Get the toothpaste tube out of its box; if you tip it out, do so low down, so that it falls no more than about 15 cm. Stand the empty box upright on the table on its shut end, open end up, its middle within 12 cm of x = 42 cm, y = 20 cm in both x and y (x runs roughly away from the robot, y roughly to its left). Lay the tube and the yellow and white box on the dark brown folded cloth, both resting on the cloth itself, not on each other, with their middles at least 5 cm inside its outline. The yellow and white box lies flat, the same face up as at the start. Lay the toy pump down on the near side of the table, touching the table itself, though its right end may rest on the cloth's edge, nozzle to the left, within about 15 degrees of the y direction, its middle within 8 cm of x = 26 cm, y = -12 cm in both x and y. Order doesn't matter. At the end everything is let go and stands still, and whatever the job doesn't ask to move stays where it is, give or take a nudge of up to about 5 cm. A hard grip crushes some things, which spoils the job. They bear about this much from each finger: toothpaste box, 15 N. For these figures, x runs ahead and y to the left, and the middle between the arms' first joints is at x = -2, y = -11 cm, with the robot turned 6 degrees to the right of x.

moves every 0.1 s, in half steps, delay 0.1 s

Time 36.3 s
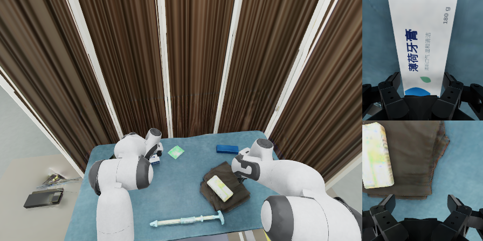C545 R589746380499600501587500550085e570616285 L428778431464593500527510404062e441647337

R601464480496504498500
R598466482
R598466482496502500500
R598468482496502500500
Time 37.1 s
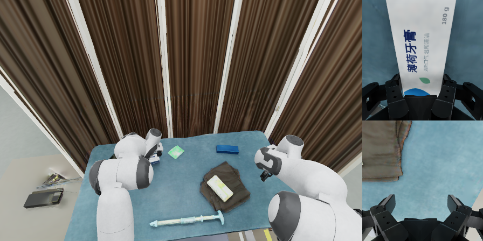C545 R618738378500600503590499543085e574616284 L428778431464593500527511404055e442648337

R565490491494500499500
R555492491494500501500
R547494491494500501500
R543494490494500501500
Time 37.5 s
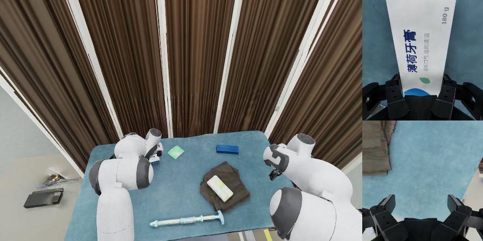C545 R628736378501600502591498542085e575617285 L428778431464593500527511404055e442648337

R539494490
R529494489
R525496490
R523496490
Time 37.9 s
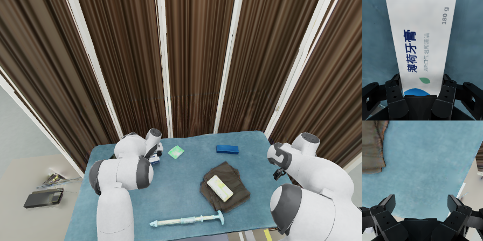C545 R632735378502600502591498541085e576617287 L428778431464593500527511404055e442648337

R523496490
R525496488
R523496488
R517496490
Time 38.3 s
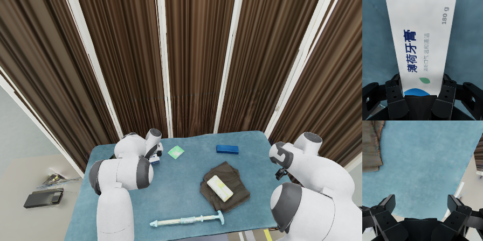C545 R635735378502600502591498541085e577617288 L428778431464593500527511404055e441648337

R511498491
R505498490
R503498490
R503498490
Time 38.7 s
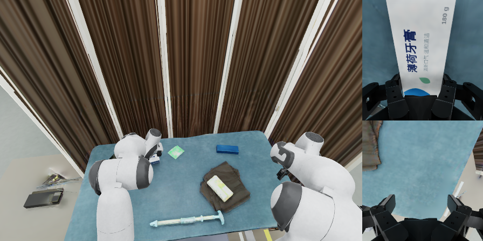C545 R636734378502600501591498541085e577618288 L428778431465594501527511404055e441648337

R503498490
R505498492
R502500496
hold
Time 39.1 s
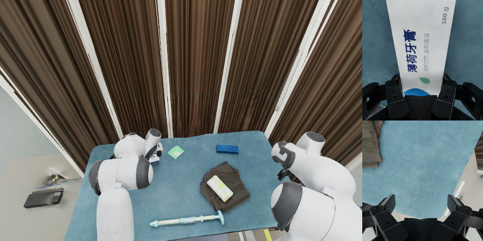C545 R637734377501600500591499542085e577618288 L427778431465594501527511404055e441648337

hold
hold
hold
L502498500498500502505
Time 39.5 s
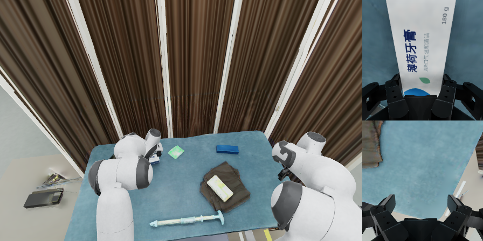C545 R637734376500600500591500542085e577618288 L427778431465594501527511404055e441648337

L502498500498500502505
hold
L502498502500500500495
L502496504500500500495
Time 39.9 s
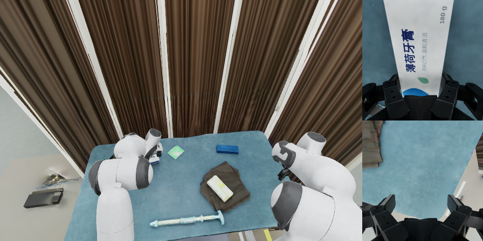C545 R637734377500600500591500542085e577618289 L427778430464593500527510404060e441648337

L502496504500500500495
hold
hold
L500500504
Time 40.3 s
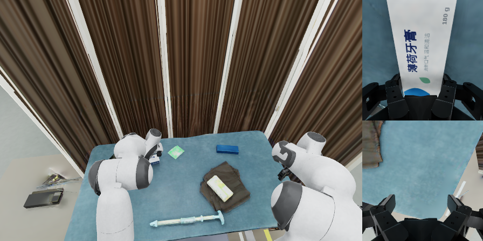C545 R637734377500600500591500542085e577618289 L427778431464593500527510404055e441647337

L500500504
L500500504
L500500504
L500500504
L500500504
L500500504
L500500504
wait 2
L502502502500500500506
L502502502500500500506
hold
L502504498500500500494
L502506496498502500494
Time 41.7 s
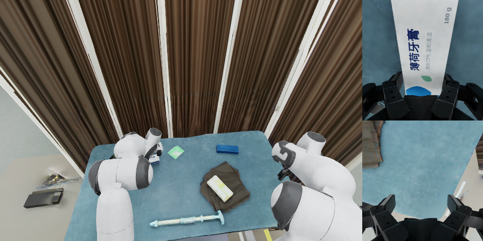C545 R637734377500600500591500542085e577618289 L427777431464593500527511404061e441647337

L502506496498502500494
L502506498
L502506498
L502506498
L502506498
L502506498
L502506498
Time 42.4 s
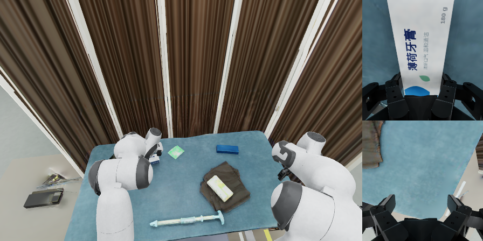C545 R637734377500600500591500542085e577618289 L427777431464593500527511404055e441647337

L502506498
L502506498
L502506498
L502506498
L504486496
L508466497
L515438495500504500500
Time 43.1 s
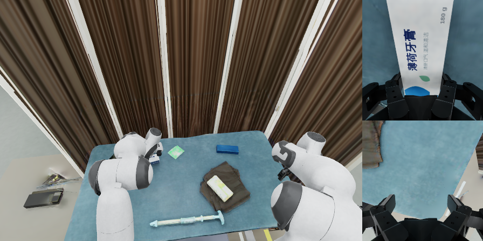C545 R637734377500600500591500542085e577618289 L427777431464593500526510404055e441647337

L521408494500508500500
L519410496
L509418495
L501436492
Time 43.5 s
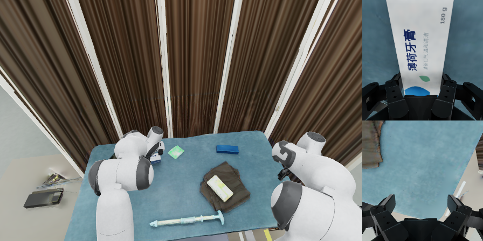C545 R637734377500600500591500542085e577618289 L430772432464593501521509403055e442646336

L495454487
L493464485502496498500
L493468489
L493472493
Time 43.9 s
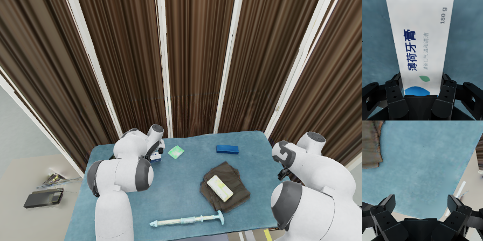C545 R637734377500600500591500542085e577618289 L431768431464593501522509403055e442643333

L494480497
L496492500
hold
L502508502
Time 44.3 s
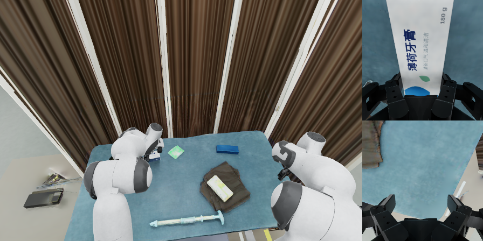C545 R637734377500600500591500542085e577618289 L430764430464593501523510403055e442640331

L504508504
L503506506
L503506506
L503506506
L503506506
L501506508
L501506508
L499504508
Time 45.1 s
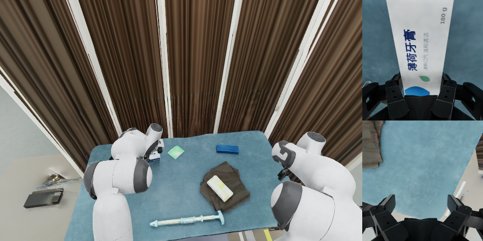C545 R637734377500600500591500542085e577618289 L430765430464593501522510403055e442640331

L499502508
L499502508
L499500506
hold
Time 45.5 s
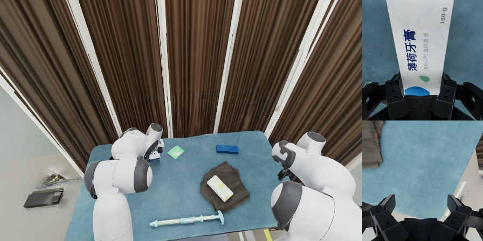C545 R637734377500600500591500542085e577618289 L430766430464593501522510403055e442641332

hold
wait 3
L506480499
L514462497
L537444494500504500500
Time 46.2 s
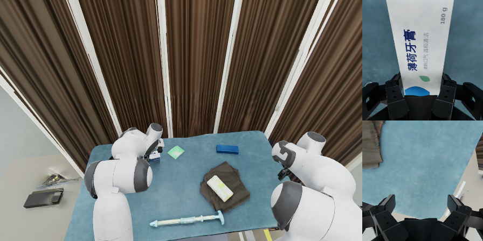C545 R637734377500600500591500542085e577618289 L430765431464593502523510403055e442641332

L556430486500510500500
L575430475498514502500
L588438467498518504500
L593450459498520504500
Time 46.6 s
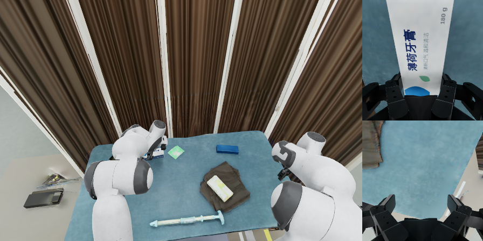C545 R637734377500600500591500542085e577618289 L438759433466594505518512402055e444639330

L593466455496522504500
L589474453495524506500
L583478456497524506500
L581478458497526508500
